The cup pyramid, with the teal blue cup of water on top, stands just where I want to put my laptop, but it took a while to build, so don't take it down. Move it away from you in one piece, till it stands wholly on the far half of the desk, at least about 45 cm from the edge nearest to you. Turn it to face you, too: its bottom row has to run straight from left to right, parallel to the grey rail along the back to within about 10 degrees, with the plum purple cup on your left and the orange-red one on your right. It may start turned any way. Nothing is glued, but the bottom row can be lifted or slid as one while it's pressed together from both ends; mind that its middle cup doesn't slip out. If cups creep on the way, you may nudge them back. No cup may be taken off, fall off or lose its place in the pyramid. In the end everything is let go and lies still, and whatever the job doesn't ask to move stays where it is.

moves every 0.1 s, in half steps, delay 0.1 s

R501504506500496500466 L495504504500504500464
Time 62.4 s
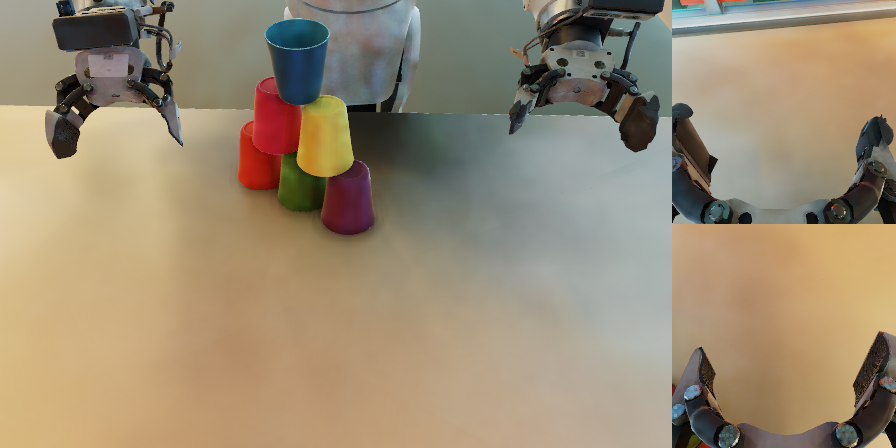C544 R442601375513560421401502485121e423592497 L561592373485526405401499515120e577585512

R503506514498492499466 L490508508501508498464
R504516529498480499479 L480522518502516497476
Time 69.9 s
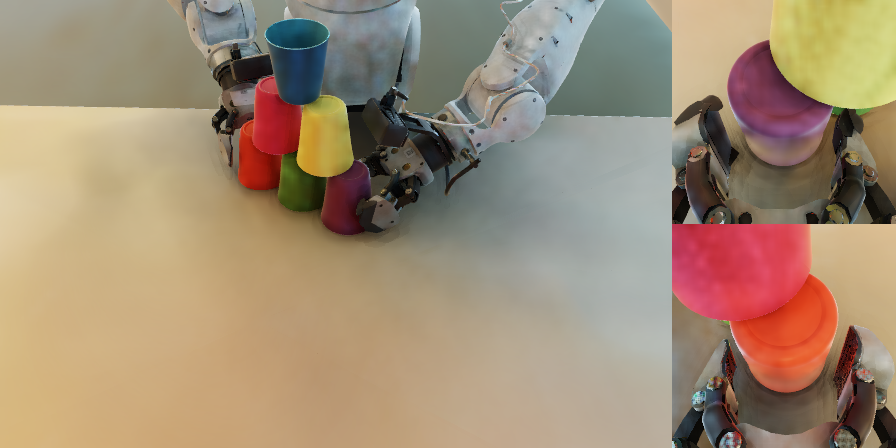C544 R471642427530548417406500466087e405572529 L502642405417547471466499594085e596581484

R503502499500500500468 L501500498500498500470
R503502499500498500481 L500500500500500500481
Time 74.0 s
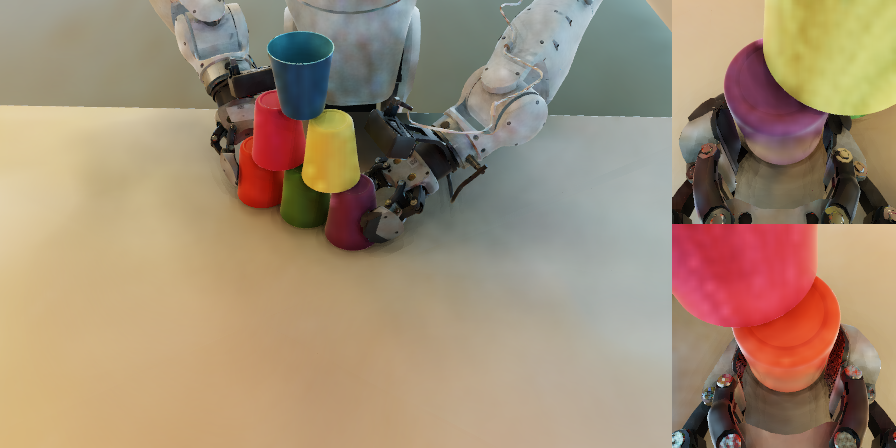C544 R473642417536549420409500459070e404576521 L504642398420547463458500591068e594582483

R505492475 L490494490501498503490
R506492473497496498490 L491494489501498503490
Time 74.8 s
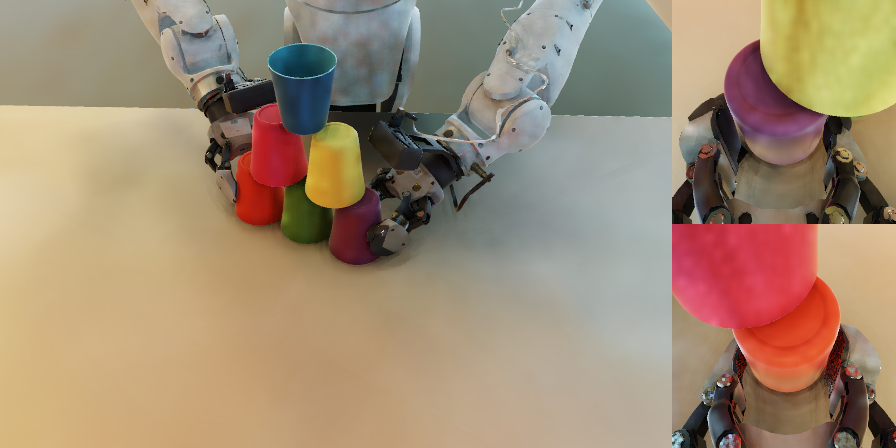C544 R473642408541549423412500453070e403579515 L506642391423547458452500588068e592582481

R507492476498494499490 L488494489501498503490
R507492476498494499490 L488494489
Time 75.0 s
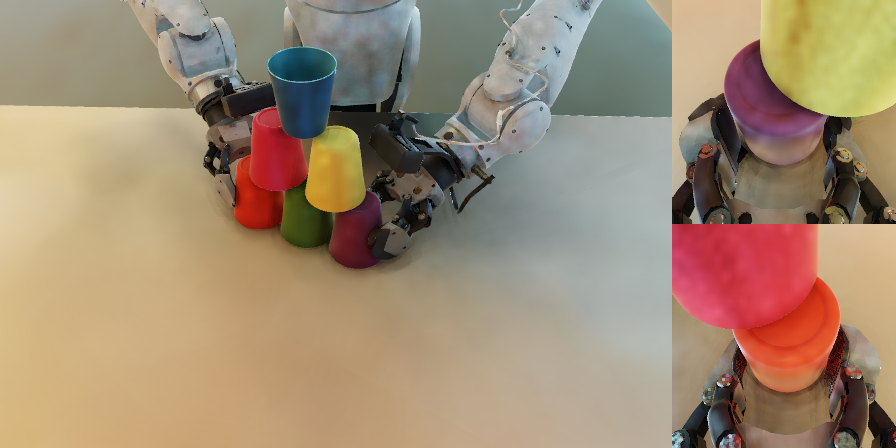C544 R473642406542549423412500452070e403580513 L506642390423547457451500587068e592583481

R507492476498494499490 L488494489501498503490
R507492476 L490494490501498503490
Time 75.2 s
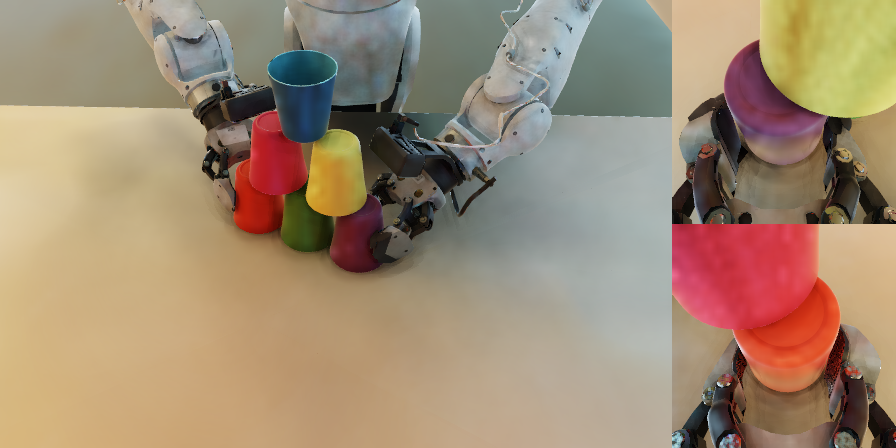C544 R473642404543549424413500450070e403580511 L506642388424547456450500587068e591583480

R507492483 L488494497
R507492486497496498490 L487494498501500503490
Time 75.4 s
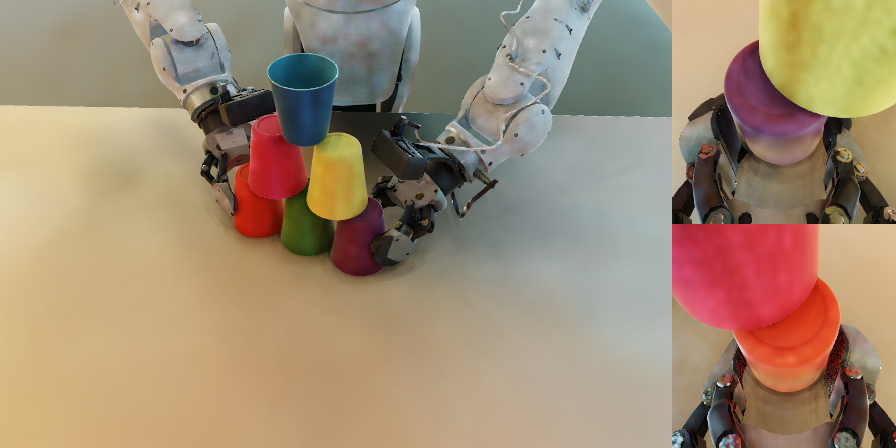C544 R473642402544549425414500450070e403581510 L506642387424547455449500586068e591583480

R507492486 L488494497
R508494488 L487494498501500503490
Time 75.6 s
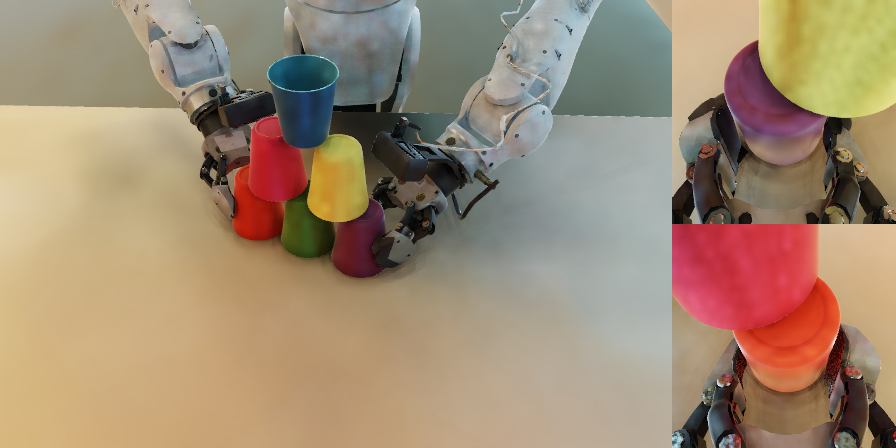C544 R473642401545548425414500449070e403581509 L507642386425547454448500586068e590583479

R507494493 L486496500
R505496496 L489498502
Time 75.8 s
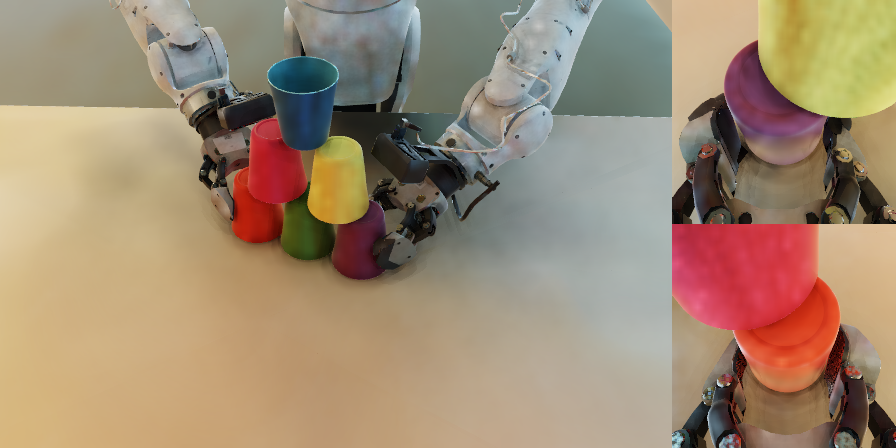C544 R473642400545548425414500449070e403581508 L507642385425547454448500585068e590583479

R504500498 L492500502
R502502501 L496502502
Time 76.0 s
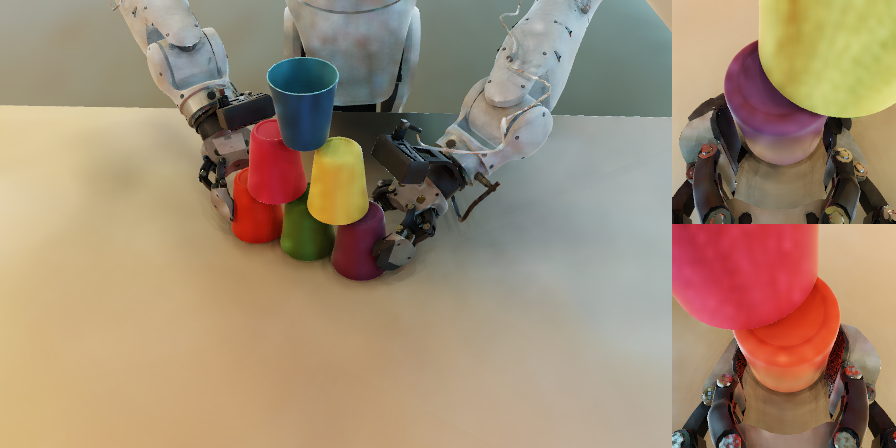C544 R473642399545548425414500448070e403581508 L507642385425547454448500585068e590583479

R499504502 L501504503
R499504502 L499502504
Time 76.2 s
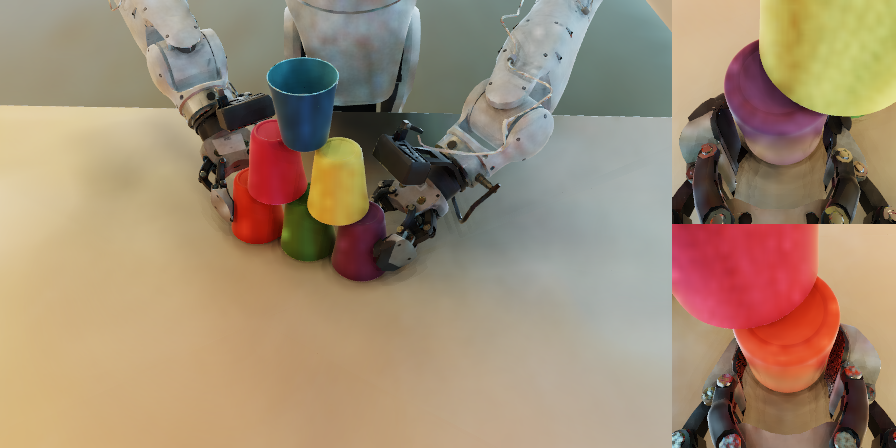C544 R473642399546547425414500448070e403581508 L507642385424546454448499585068e590583479

R498504503 L498502503
R498504503 L498502503
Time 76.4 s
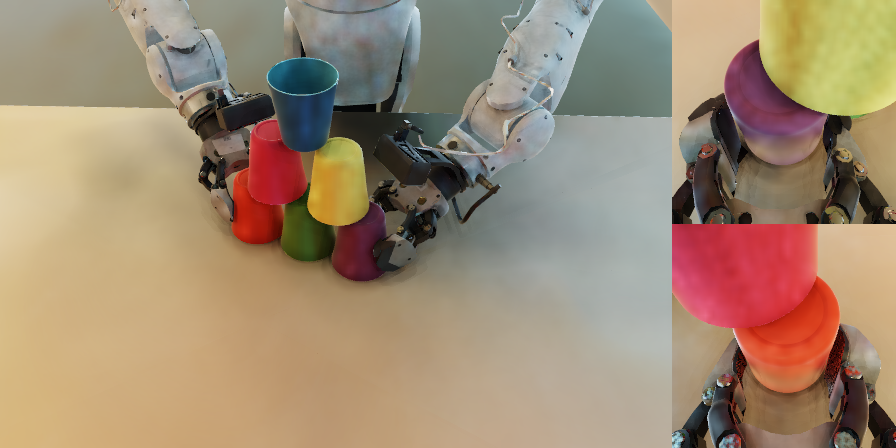C544 R473642399546547424415500448070e403581508 L507642385424546454448499585068e590583479

R501504503 L498502503
R501504503 L498502503
R501504503 L498502503
R501504503 L498502503
R501502503 L498502503
L498502503
L498502503
L498502503
L498502503
L498502503
R499502502502500501518 L498502503501500498516
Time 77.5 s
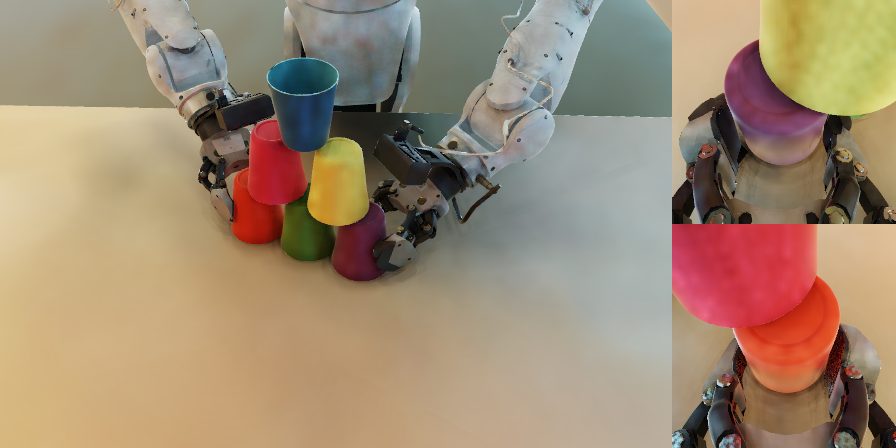C544 R473642399546547424415500448070e403581508 L507642385424546454448499585068e590583479

R499502502502500501518 L498502503501500498516
R503496499498498499512 L497498501499500502512
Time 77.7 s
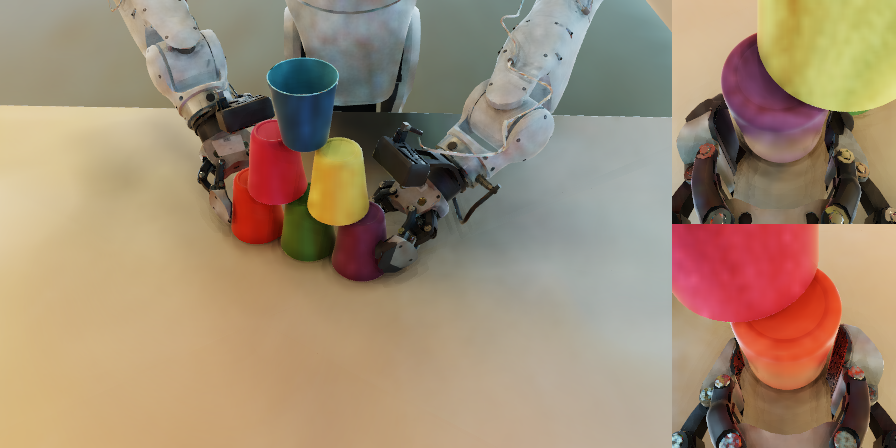C544 R473643400545548425415500448079e403581508 L507643385425548455448499586076e590583479

R503490495 L496490495
R501494496 L498492496
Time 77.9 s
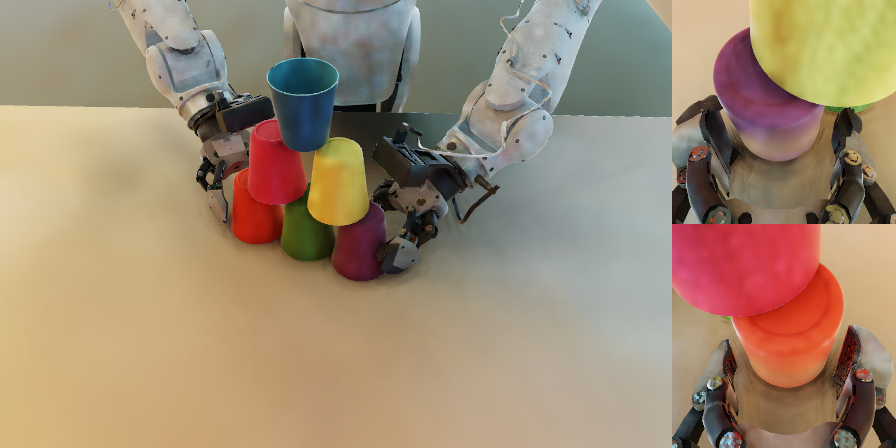C544 R473643400546548425415500448086e403581508 L507643386424548455448499586083e590583479

R501494496 L498492496
R502496497 L499496497
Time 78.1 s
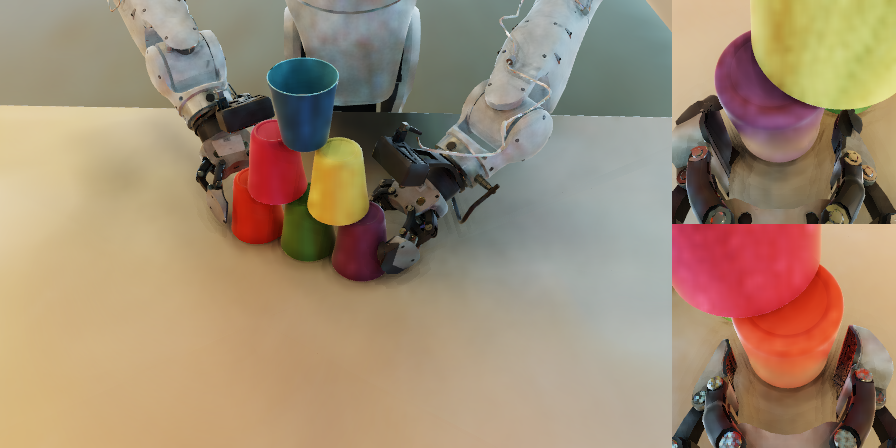C544 R473643400546548425415500448086e403581508 L507643386424547455448499586083e590583479

R499494502502502497500 L504494501502498504500
R495494507506502495500 L508494503504498505500
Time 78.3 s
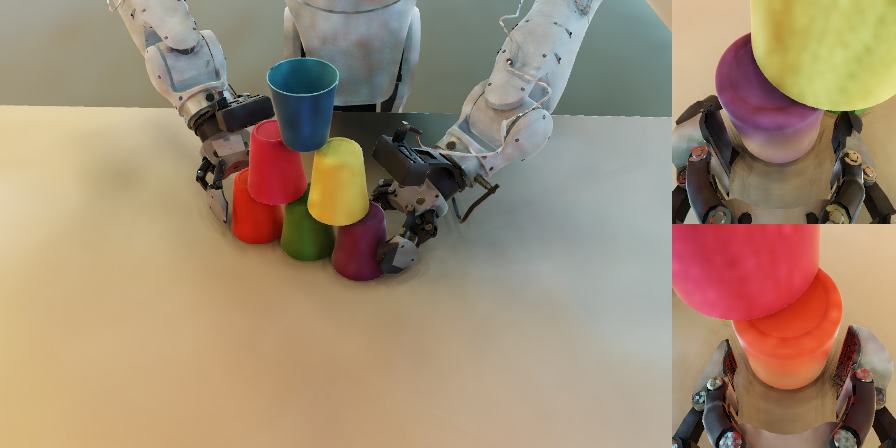C544 R473643400546548425415501448086e403581508 L507642385424547455448499585083e590583479

R488488518516504487500 L520490509512498508500
R479482527522504481500 L528482512516496511500
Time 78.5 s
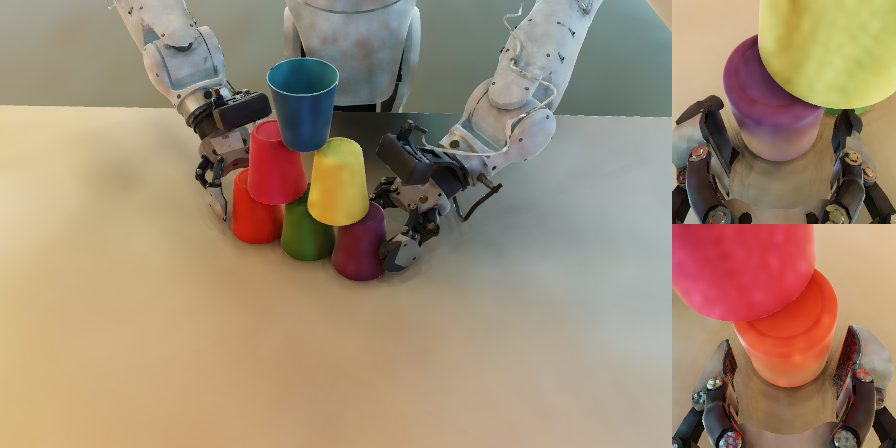C544 R472642401547549427414506449086e402580509 L508642386423546455448495585083e591583480

R475472526524506480500 L535472505517494514500
R471468524526506476500 L534468504520494516500
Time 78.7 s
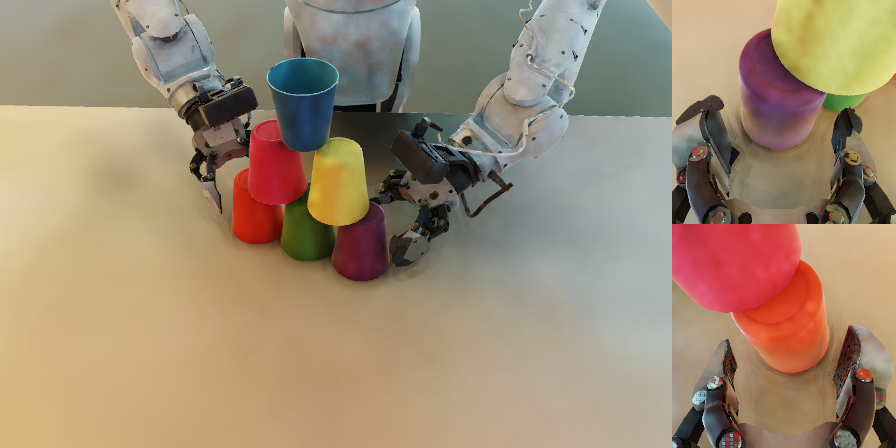C544 R470640404550552430414517451086e400578511 L511639387422545457447487584083e593582481

R474460521527506475500 L533462498520494516500
R471458517527506478500 L529458493519494515500
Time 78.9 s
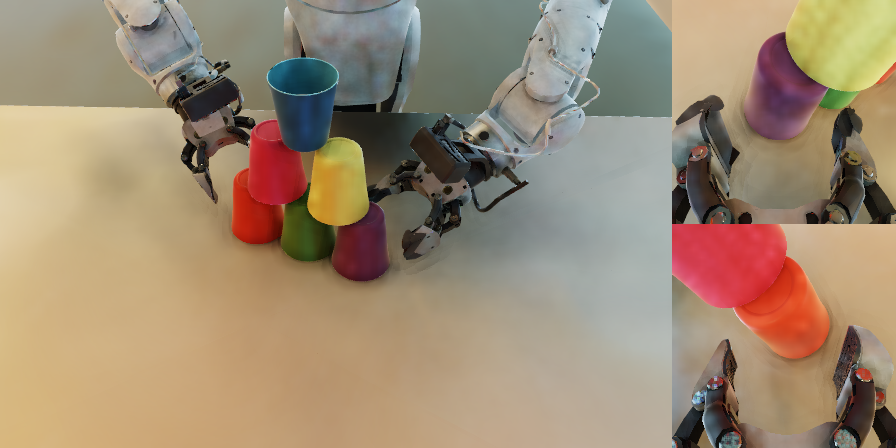C544 R468636406553554435415530456086e397575513 L514636387420543459446476581083e594581482

R478452511526506476500 L524454490519496515500
R478452507526508476500 L521452488520496516500
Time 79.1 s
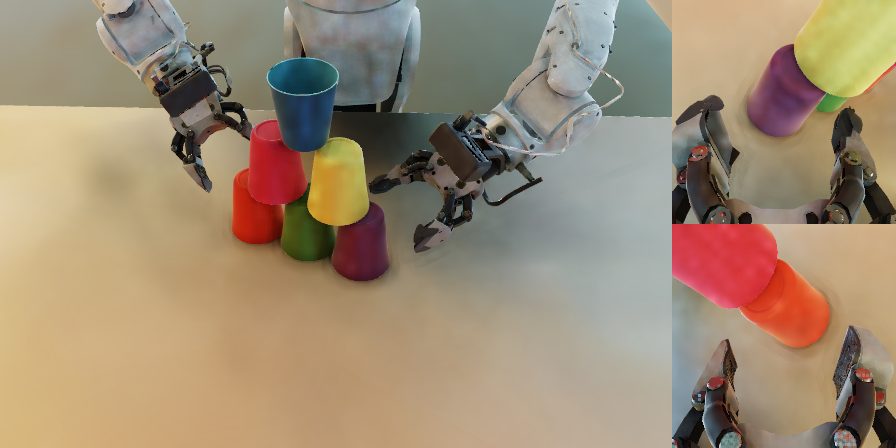C544 R466632408557555439418542462086e395573514 L516631387418541461446467578083e596581482

R482452502527506478500 L515448481519494515500
R484452499527506478500 L509448480519494515500
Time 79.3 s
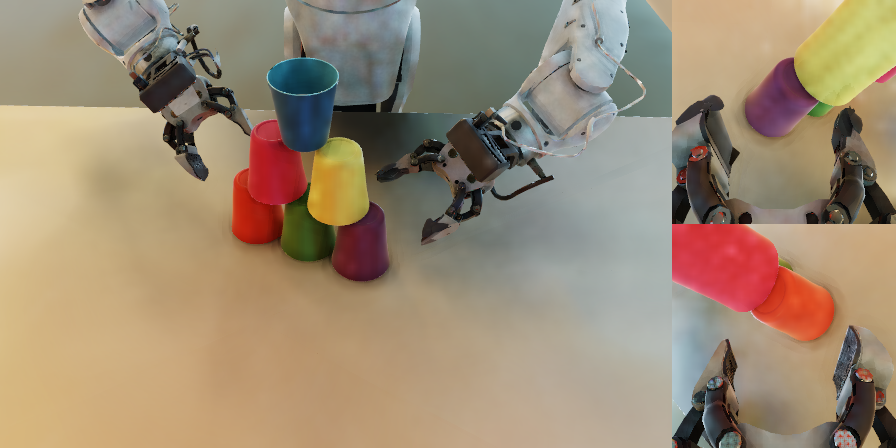C544 R464627409561556444421553469086e393571514 L518626385416539462447457573083e597580481

R490450490525508478500e502504494 L502450479518494517500
R495452487525508478500e507512490 L499452480518494517500
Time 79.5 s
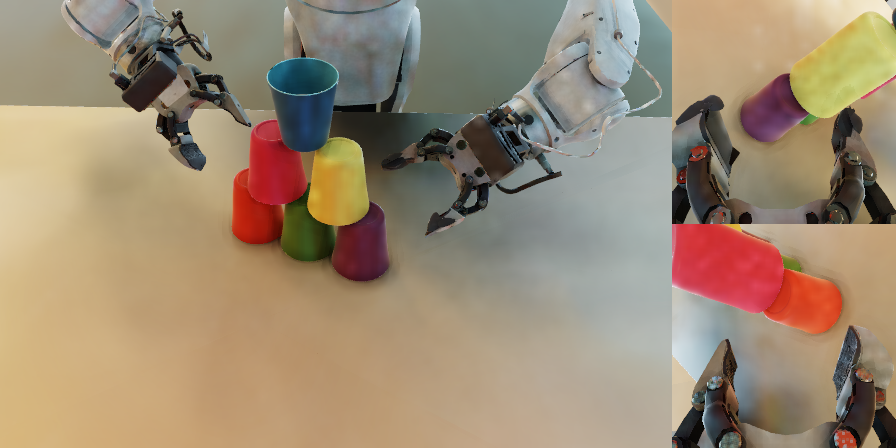C544 R463622409564557449426563477086e392570513 L518621384414536463449449569083e598579480

R502454482524508475500 L490456483519496515500
R507458478524508475500 L484458484519496515500
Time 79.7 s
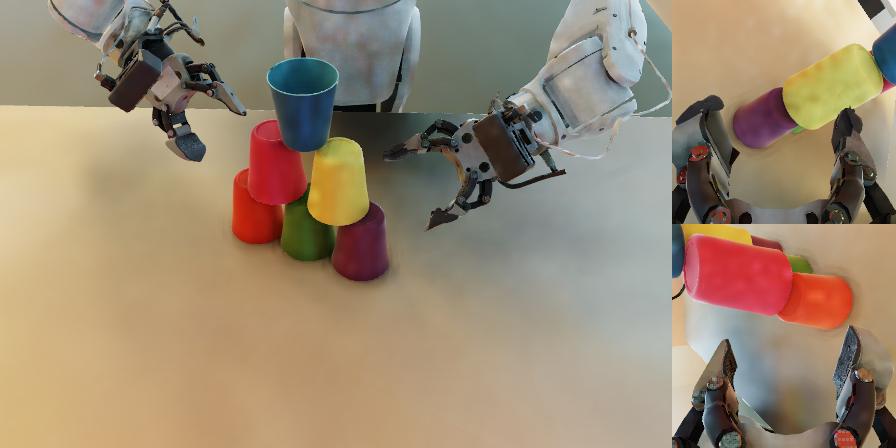C544 R463617408568556453431571486086e393572512 L518616382413534464451440564083e598579478

R516468477527508475500 L473462486519494518500
R525472474527506475500 L466468489519494518500
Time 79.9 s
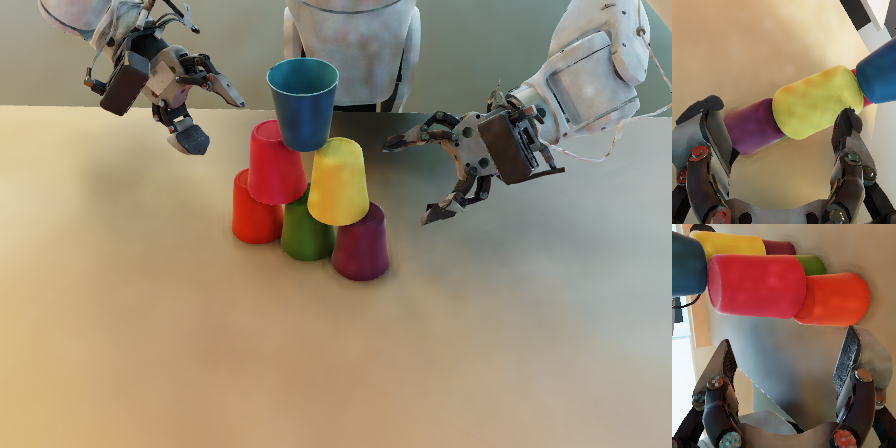C544 R464613407572554456438578495086e394574509 L516612380412531465453433558083e597579477

R531482475522506479500 L462478496517496514500
R529488479516504484500 L465486498514496512500
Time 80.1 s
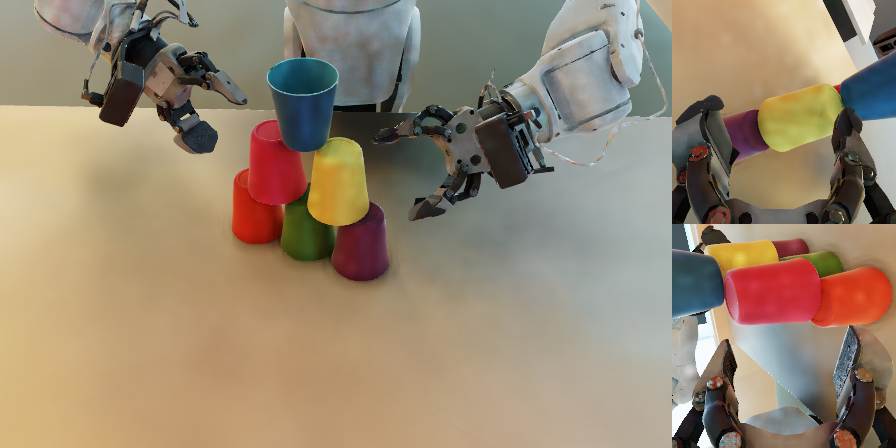C544 R467611404575552460445583505086e395576505 L513610379411528465456426552083e595580476

R525494485513502487500 L470490501510498510500
R512496489507502493500 L482496502504500505500
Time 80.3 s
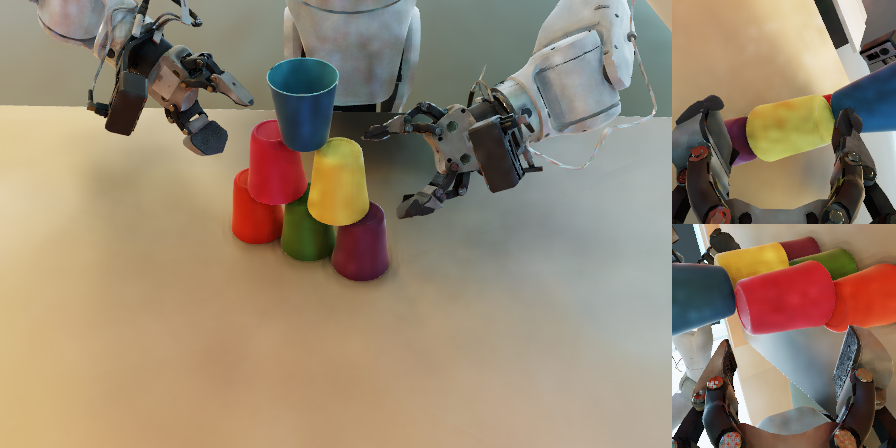C544 R470610403578550462450586510086e397579502 L510608379410526465459422548083e593581475

R512500493506502495500 L484498501503500502500
R513502495506502495500 L484500501505500503500
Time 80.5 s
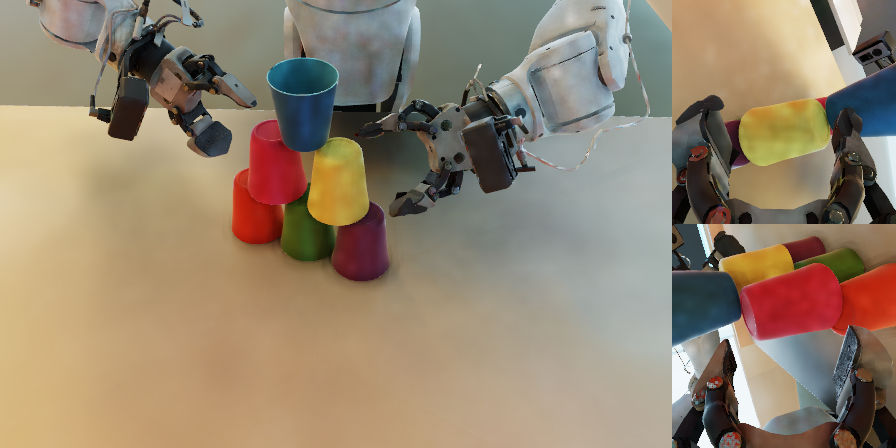C544 R471610402579549462452587512086e398580501 L508608379410526465460421546083e592581475

R515502493506502495500 L482498505505500506500
R515500493506502495500 L483500503505498503500
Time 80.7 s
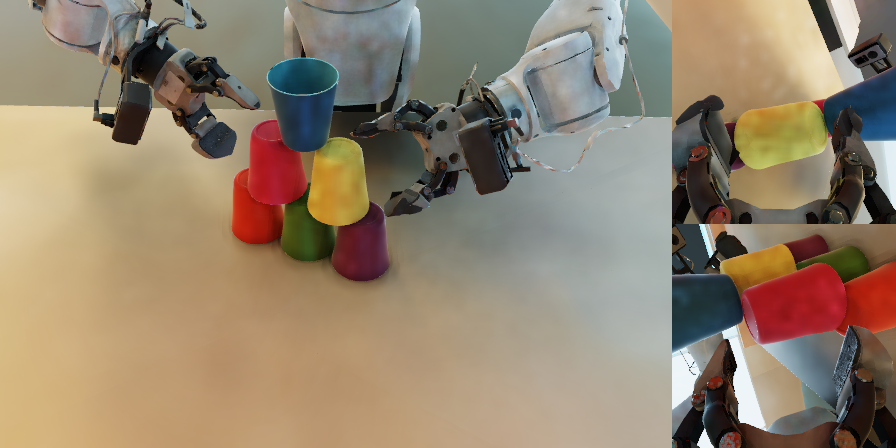C544 R472610401579549463453587515086e399580500 L507608379410525466461420545083e592581475

R511500495506500495500 L488502504505500503500
R511502495505500496500 L487500505
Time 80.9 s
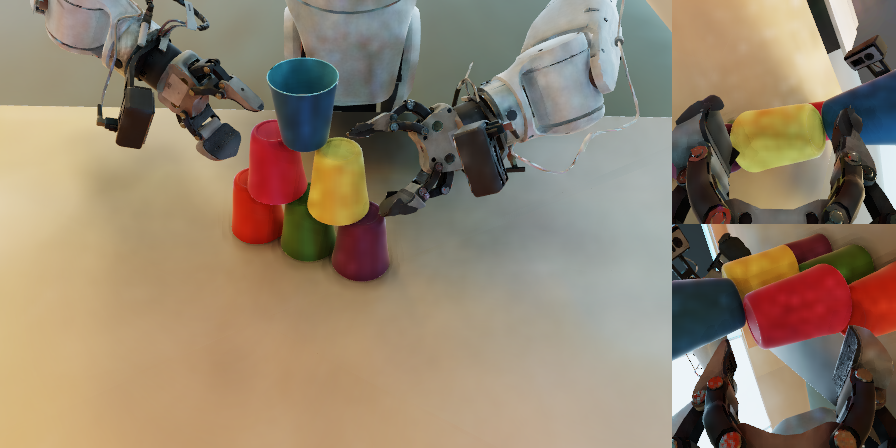C544 R474610400580548464455588517086e400581499 L506608379409525465461419543083e591582475

R511504495505502496500 L486504503503500502500
R508502498 L489502502
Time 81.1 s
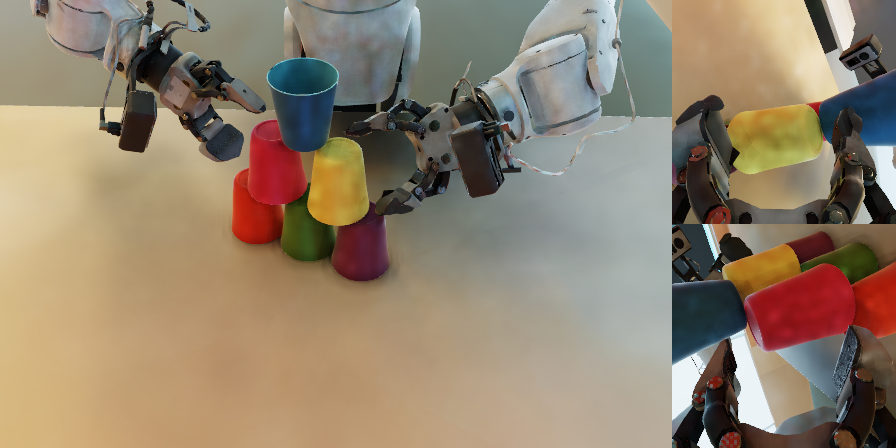C544 R475610400580547464456588518086e401582498 L505608380409524466462418543083e590582475

L494500501
hold
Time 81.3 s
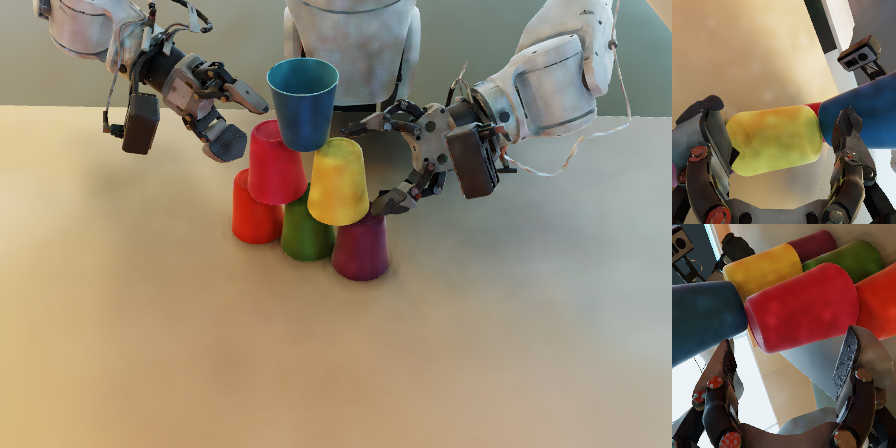C544 R475610400581547464457588519086e401582498 L504608380409524466462417542083e590582475

hold
R507500497 L492498504
R513498495499500497500 L487498505
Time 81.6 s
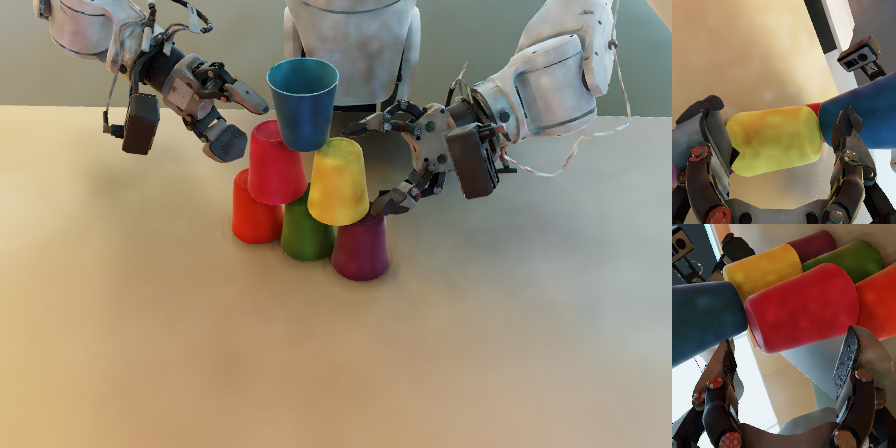C544 R475610400581547464457588519086e401582498 L504608380409524466462417542083e590582475

R513500495 L485500507
R511502495 L488500507
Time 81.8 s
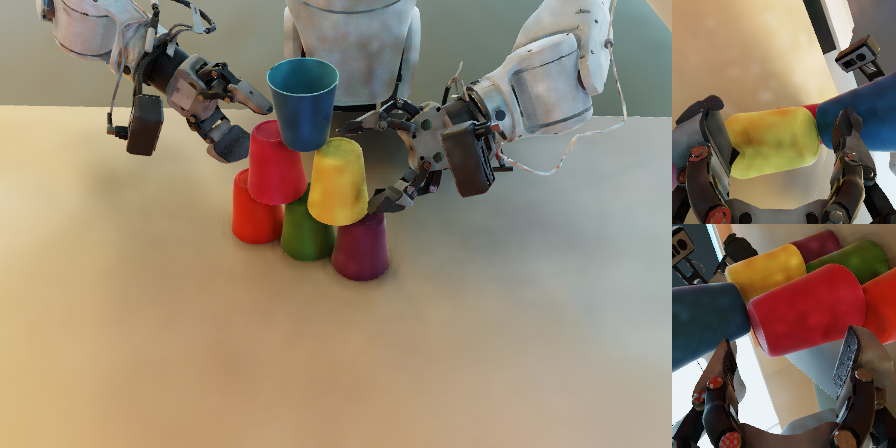C544 R477610399581546464458589519086e402583497 L502608380409524466463417542083e589582475

R508500496 L491500506
R508500496 L492500504
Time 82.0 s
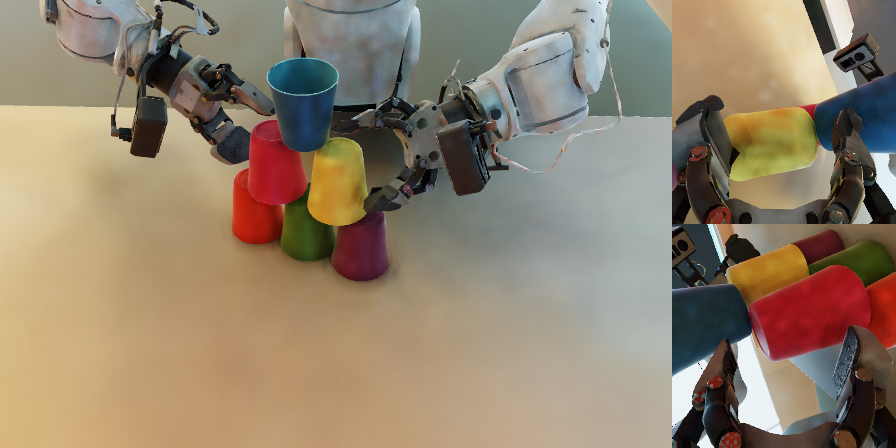C544 R478610399581546464458589519086e403583497 L501608381409524466463417542083e589583475

R505500496 L492500504
R505502496 L492502504
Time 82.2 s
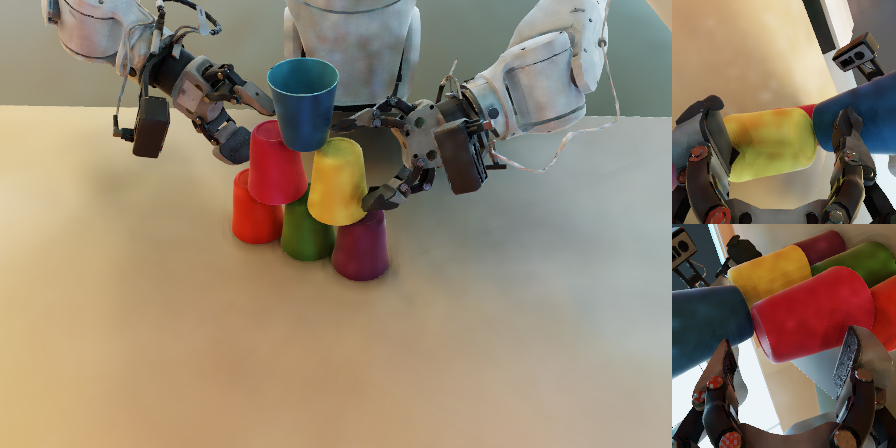C544 R479610399581546464458589519086e403584496 L501608381409524466463417542083e589583475

R504502498 L492502504
R504502498 L495502504
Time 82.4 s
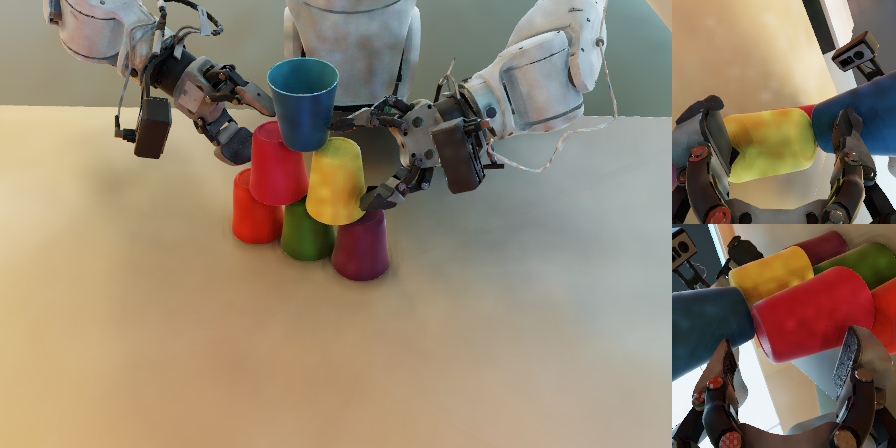C544 R479610398581546464458589519086e403584496 L500608381409524466463417542083e589583475

L498502503
hold
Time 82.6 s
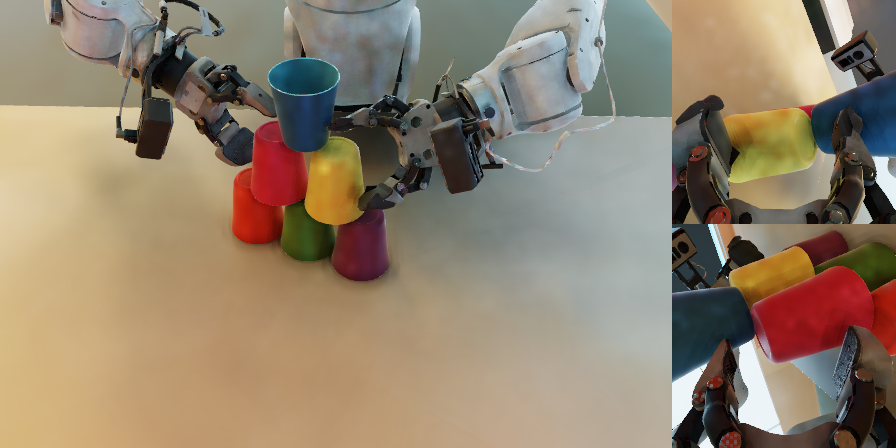C544 R479610398581546464458589519086e403584496 L500608381409524466463417542083e588583476

R492500504 L506500499
R483500508 L516500494
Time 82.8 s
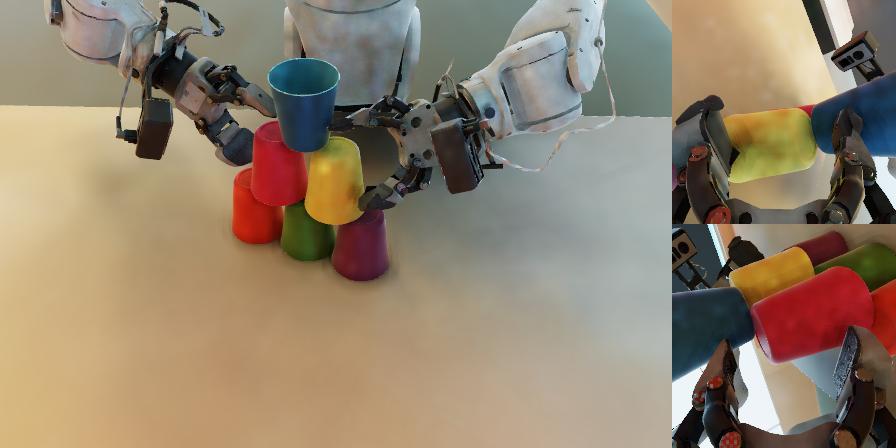C544 R479610398581546464458589519086e403584496 L500608381409524466463417542083e589583476

R480500508495498504500 L525500493497500498500
R484500509493498507500 L528500490495500494500
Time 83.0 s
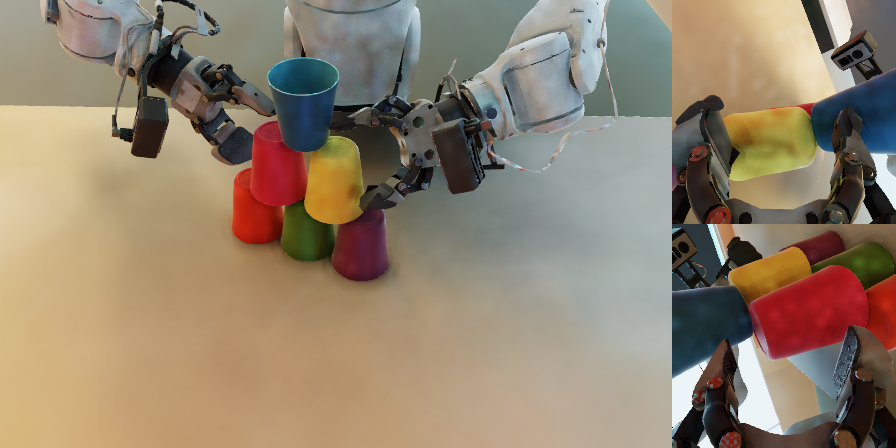C544 R478610399581546464458589518086e402583497 L501608381409524466463417542083e589583475

R480500511485498514500 L537500492488502489500
R474500514478496519500 L549500492483504486500
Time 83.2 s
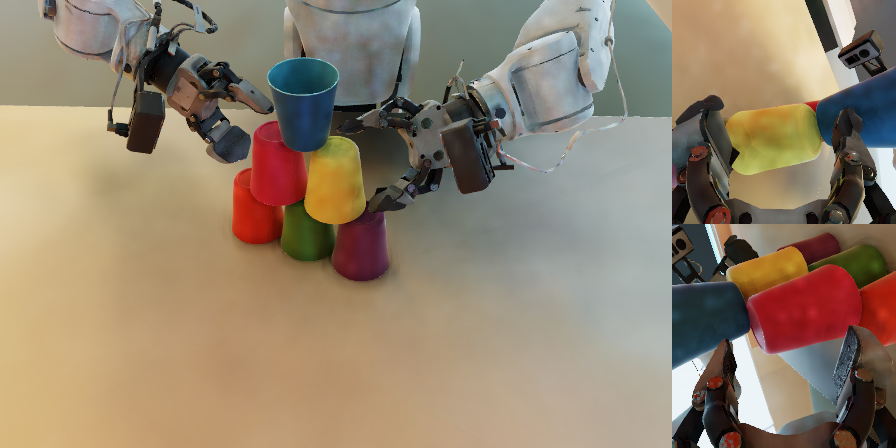C544 R476610400580547463455588515086e401582498 L504608381409525466461419545083e591582475

R470506518474494524500 L553504493481504485500
R471512521475494526500 L551508496480504484500
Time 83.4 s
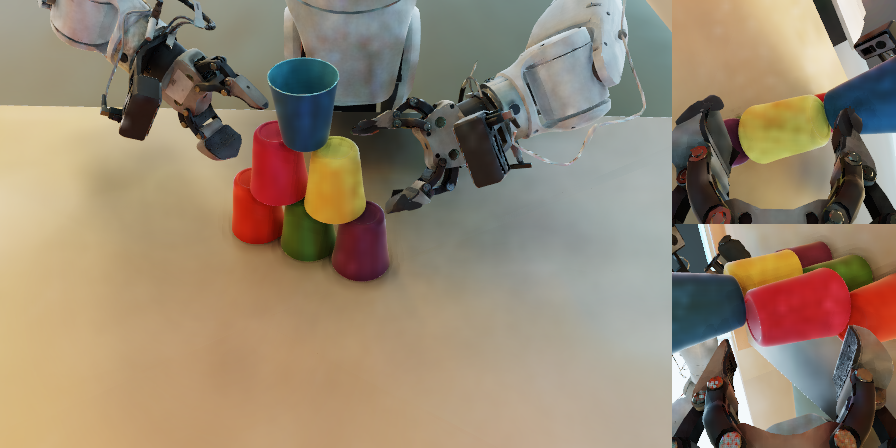C544 R473610401577549460448585506086e399580501 L508608381410528466458425551083e594581476

R477514523475492526500 L542512502478504483500
R480518522473492525500 L536518508478504483500
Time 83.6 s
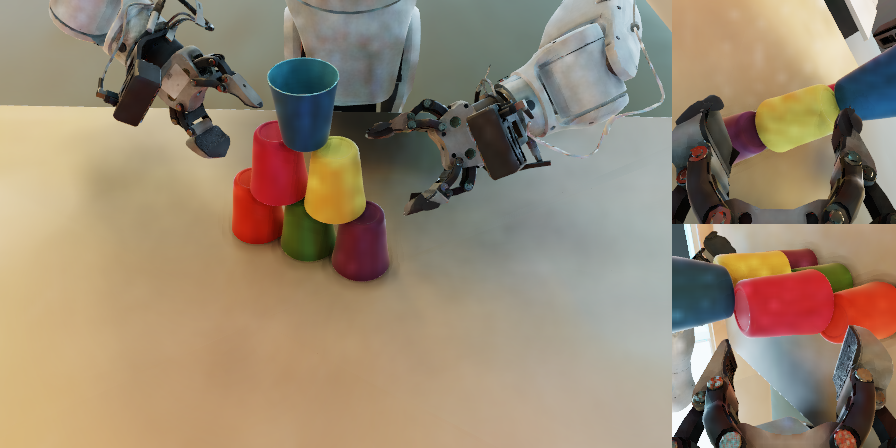C544 R471611402573553456440580496086e396577504 L513609381411530466455432557083e596579476

R484522523473494525500 L528522512480504484500
R486526524473494525500 L525526513480504484500
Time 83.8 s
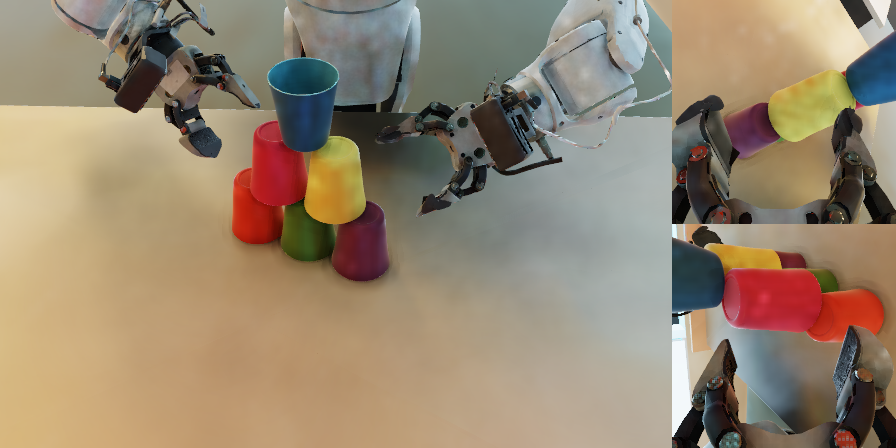C544 R469613404569554452433573487086e394575507 L516611382413533465452440563083e598578478

R491528523473492525500 L517528514480506484500
R496534524476492525500 L512530518480506484500
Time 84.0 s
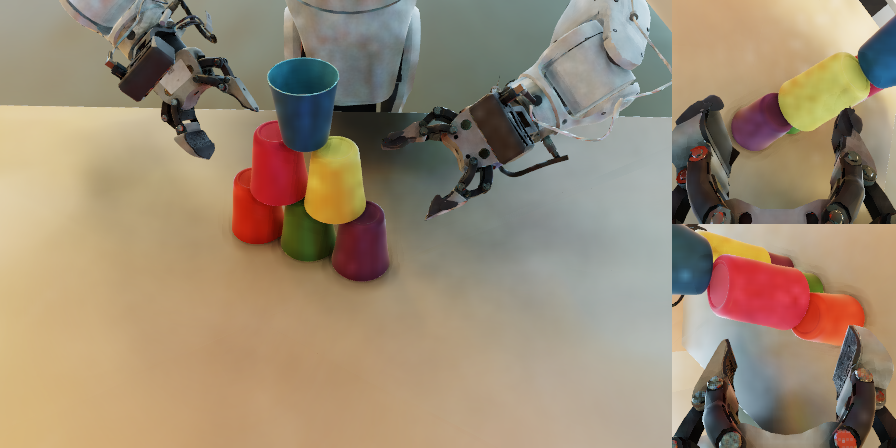C544 R467615405565555447427564478086e392572510 L518614383414536464449448569083e600578480

R499534523476492525500e502490528 L507534522480506484500
R499536523475492526500e505492528 L504538522481506482500
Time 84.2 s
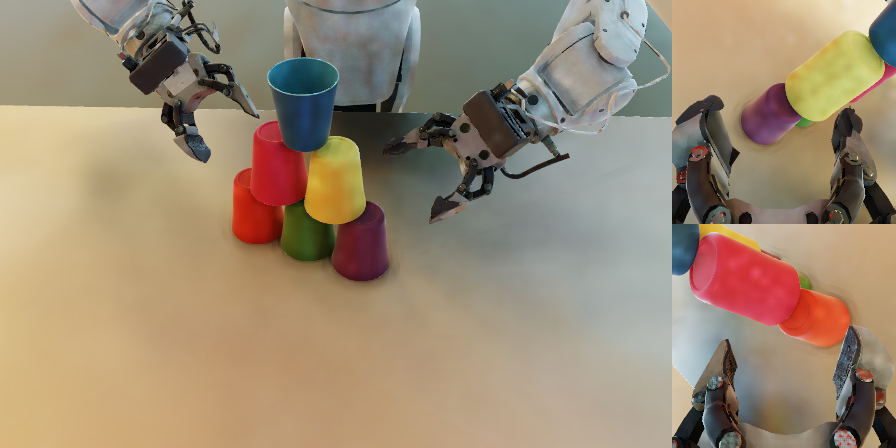C544 R466619407560556443422554470086e392571513 L519617385416538462448457574083e600578481

R501538520474494524500 L501538520481506482500
R504540519474494524500 L499538519480506484500e493508522
